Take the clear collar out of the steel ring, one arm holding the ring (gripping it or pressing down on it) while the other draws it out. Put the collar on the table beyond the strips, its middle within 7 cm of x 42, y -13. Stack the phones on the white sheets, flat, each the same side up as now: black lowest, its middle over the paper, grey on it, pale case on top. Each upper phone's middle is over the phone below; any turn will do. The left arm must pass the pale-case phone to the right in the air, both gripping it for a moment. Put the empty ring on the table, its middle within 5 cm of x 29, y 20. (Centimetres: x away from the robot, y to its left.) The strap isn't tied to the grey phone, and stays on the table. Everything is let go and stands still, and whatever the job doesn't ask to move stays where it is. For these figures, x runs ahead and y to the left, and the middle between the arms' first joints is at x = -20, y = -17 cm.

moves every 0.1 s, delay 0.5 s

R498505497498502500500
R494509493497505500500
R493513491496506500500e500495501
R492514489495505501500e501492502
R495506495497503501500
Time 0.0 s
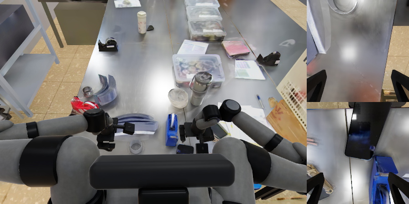C549 R546677349499600499400499498089e608621291 L457677347501600500502500400090e402590293

R497505498498504500500
R495510495497506500500
R494514491496507500500e500493503
R492514489495506501500e500490504
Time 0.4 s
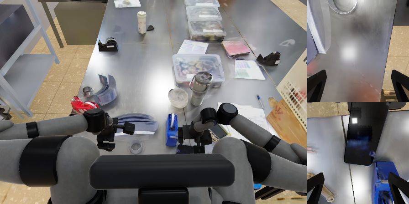C549 R543682345499600493400499505089e607620291 L457677347501600500502500400090e402590293

R496508496497505501500
R499508502499505500500
R496511498498503501500
R495512495497503501500e498496504
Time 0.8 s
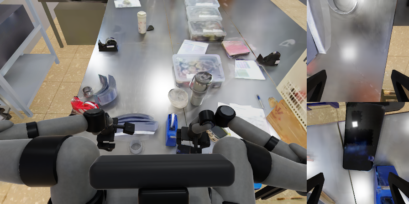C549 R541687342498599488401500512089e607619292 L457677347501600500502500400090e402590293

R495512494497503501500e499491506
R498506501
R499504504501503500500
R497507499
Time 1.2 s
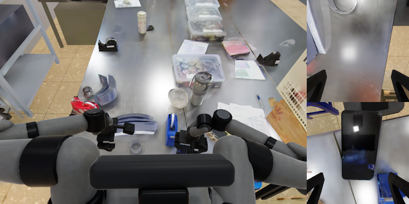C549 R541689342499599487402501517089e607618292 L457677347501600500502500400090e402590293

R497507498498502501500
R496506497498501502500e499494505
R497506498e499491506
R498502503
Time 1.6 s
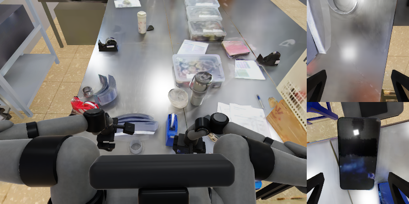C549 R541693341499599485402502521089e606617294 L457677347501600500502500400090e402590293

R500503505
R497505501
R497506501
R497506499e498498503
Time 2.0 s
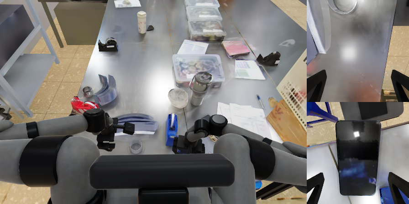C549 R539696338497598481402501521089e606617294 L457677347501600500502500400090e402590293

R497507499e498497504
R498505501
R498504503
R497505501
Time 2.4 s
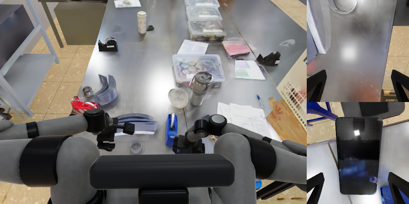C549 R540697340498599483402502521089e606616295 L457677347501600500502500400090e402590293

R497505500
R497503500
R497502499
R497502499
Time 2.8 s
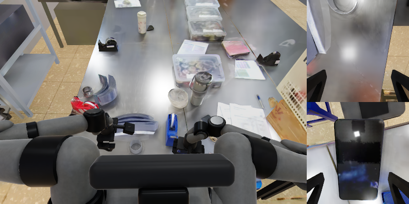C549 R540698339498599483402502521089e605615296 L457677347501600500502500400090e402590293

R496502499
R497502499
R498501499
hold
